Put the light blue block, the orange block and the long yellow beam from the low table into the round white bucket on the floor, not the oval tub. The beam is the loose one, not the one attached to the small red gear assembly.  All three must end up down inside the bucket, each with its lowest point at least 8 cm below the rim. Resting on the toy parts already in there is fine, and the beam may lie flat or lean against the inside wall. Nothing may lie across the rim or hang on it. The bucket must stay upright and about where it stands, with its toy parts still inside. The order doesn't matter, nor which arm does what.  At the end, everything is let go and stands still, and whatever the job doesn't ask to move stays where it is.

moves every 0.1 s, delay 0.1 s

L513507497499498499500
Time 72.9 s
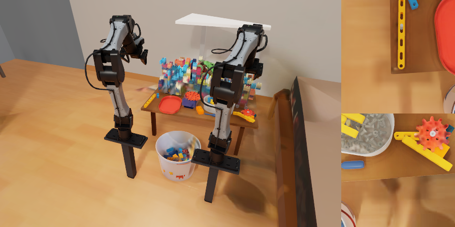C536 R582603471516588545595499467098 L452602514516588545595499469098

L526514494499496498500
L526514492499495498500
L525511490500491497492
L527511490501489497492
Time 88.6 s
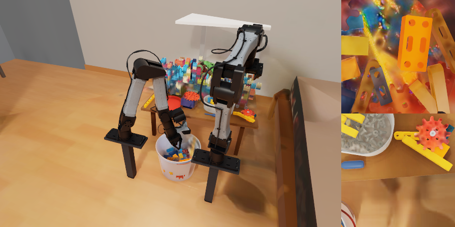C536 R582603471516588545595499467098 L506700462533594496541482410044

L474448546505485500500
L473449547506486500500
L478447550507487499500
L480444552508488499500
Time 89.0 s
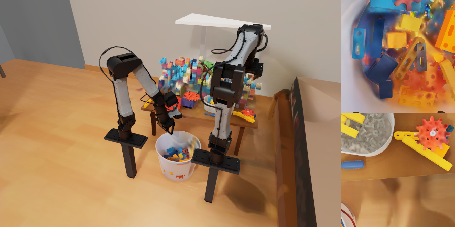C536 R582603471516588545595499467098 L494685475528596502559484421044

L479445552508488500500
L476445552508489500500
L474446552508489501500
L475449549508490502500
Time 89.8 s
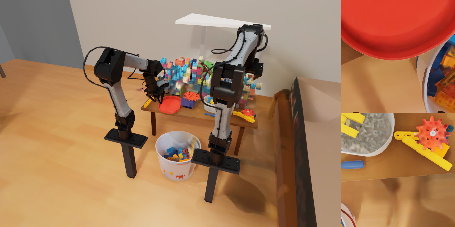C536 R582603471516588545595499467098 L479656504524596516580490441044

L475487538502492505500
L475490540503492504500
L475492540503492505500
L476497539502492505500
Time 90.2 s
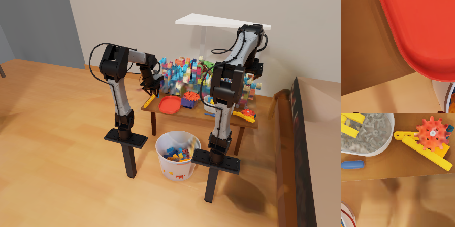C536 R582603471516588545595499467098 L472653515520596518586492449044

L477502540502491505500
L477505538502491505500
L483502527503494505500
L489506521503495504500
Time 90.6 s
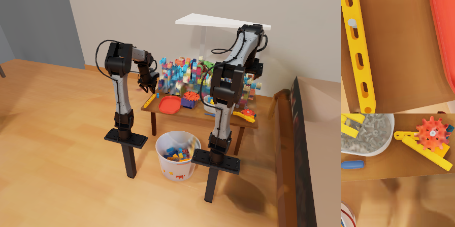C536 R582603471516588545595499467098 L465655527514597519591495458044

L493509517503495504500
L493513516502495503500
L492513512501494503500
L492511509501494503500
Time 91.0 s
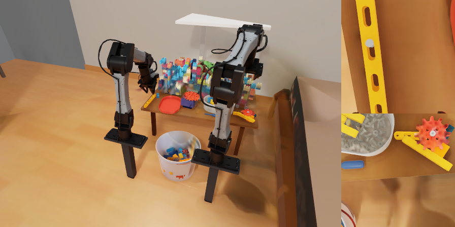C536 R582603471516588545595499467098 L466659531513597522591496460044

L492510507500494503500
L492510505500495503500
L492511504500495503500
L492508502500496503500
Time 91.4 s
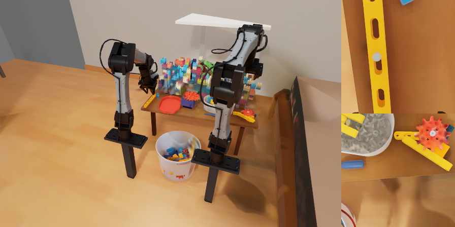C536 R582603471516588545595499467098 L465661534513597523592497462044

L492510500499496503500
L492513499498496503500
L492512498498497503500
L492510497498497503500
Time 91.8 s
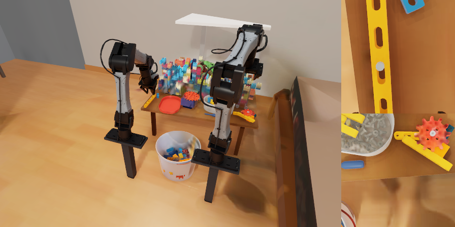C536 R582603471516588545595499467098 L466663535512596523593497463044

L492507498499497503500
L492506498499497503500
L492506497499497503500
L492506497499497503500
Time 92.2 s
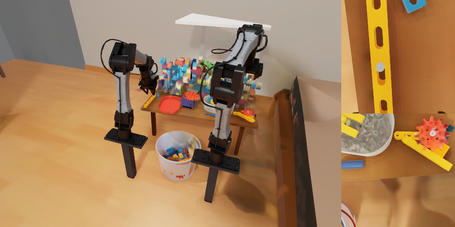C536 R582603471516588545595499467098 L465663535512596524593497463044

L492506497499497503500
L492505497499498503500
L492505497499498503500
L494504498499498502500
L495503498
L495504498
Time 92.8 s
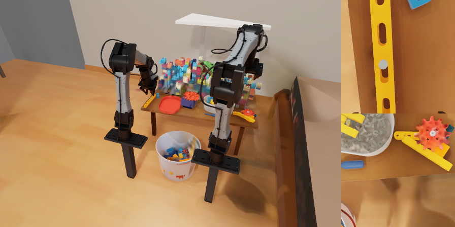C536 R582603471516588545595499467098 L465664534511597523593498464044

L495503498
L495503498
L495503498
L495503498
L495503498
L496503499
L497502499
L498502499
L499502499
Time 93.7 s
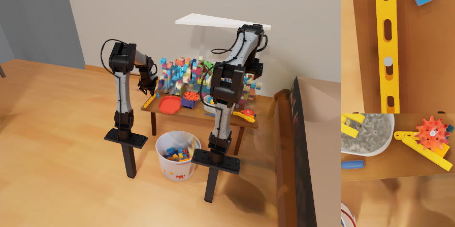C536 R582603471516588545595499467098 L464664534510597523594499465044

hold
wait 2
L499509503
L498517506500499500500
L498522506
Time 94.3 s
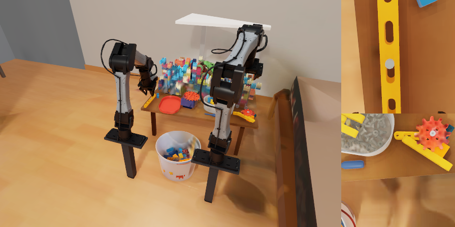C536 R582603471516588545595499467098 L464666536510597524594499465044

L499521503
L500516503
L500512503
L500510503
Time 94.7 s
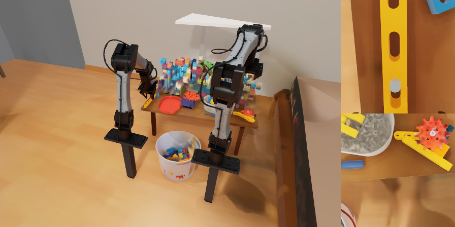C536 R582603471516588545595499467098 L463672537509597523594499466044

L500510502
L500509501
L500507501
L500506501
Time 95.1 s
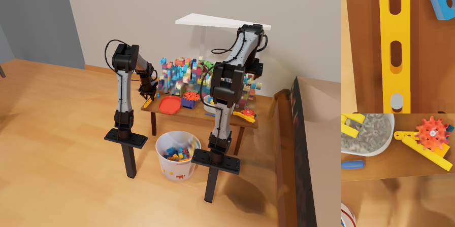C536 R582603471516588545595499467098 L463675538509597523594499466044

L501506502
L500505501
L500503500
hold
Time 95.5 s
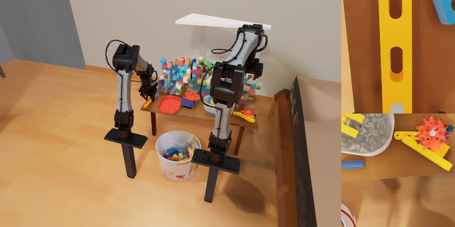C536 R582603471516588545595499467098 L464677538509597523594499466044

hold
hold
L500501500500500500460
L500501500500500500460
L500501500500500500480
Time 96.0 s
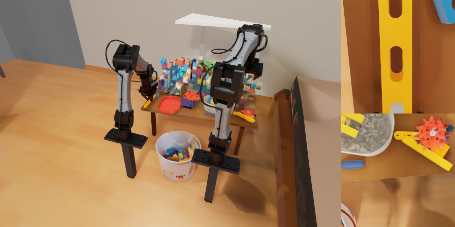C536 R582603471516588545595499467098 L464677538509597523594499466014

L500501500500500500488
L500501500500500500488
L500501500500500500488
L501491502
L502480504
L508463499500505500490
L514448496503509500490
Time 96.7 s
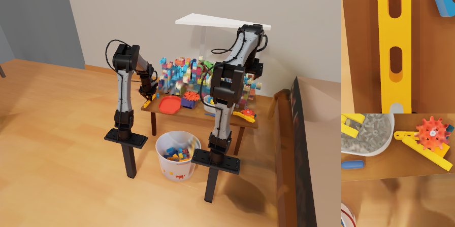C536 R582603471516588545595499467098 L463675536508598517594498466013

L522442492506512498490
L530440489509514497490
L534451483509514497490
L533462477508514498490
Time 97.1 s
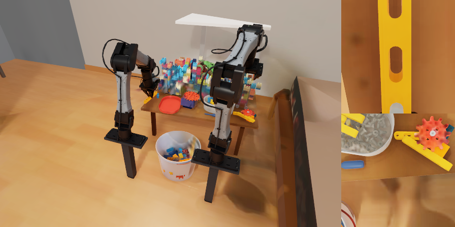C536 R582603471516588545595499467098 L467665530509598517591499459013

L531470471506513498490
L527480464503512499490
L526486462502512499490
L526488462502511499490
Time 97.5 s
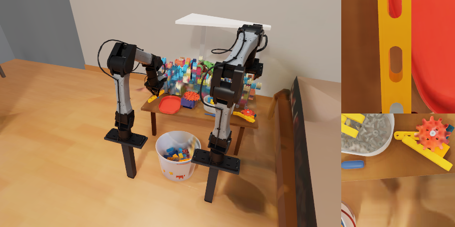C536 R582603471516588545595499467098 L478659519513598518584499445014

L525490462503510498490
L525492462503509498490
L524493463503508498490
L525495464503508498490
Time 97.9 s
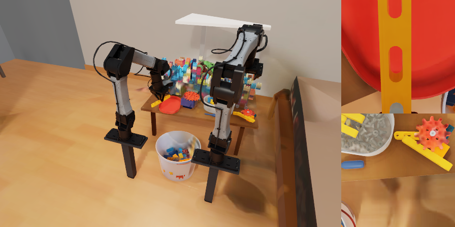C536 R582603471516588545595499467098 L486660506514598515577499436014

L524497464503508498490
L524499465503508497490
L522503466503508497490
L521506466503508497490
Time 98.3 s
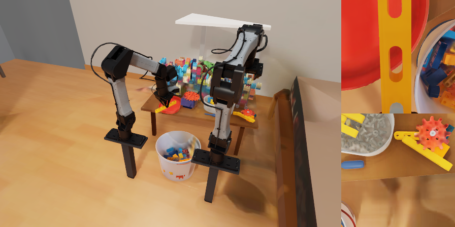C536 R582603471516588545595499467098 L492663496516598515570499429014

L520507466502508498490
L519511468502508498490
L519515470502508498490
L516519470501509498490
